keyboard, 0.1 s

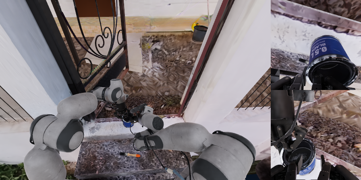R -3 853 551, -37 71 60, 86 1 51, 44. L -93 898 542, 13 93 -36, 94 0 33, 17. Camera 1122, 0 71 70, 100 0 0

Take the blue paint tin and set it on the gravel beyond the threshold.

R> a3 f5 w5 x1 L> x17
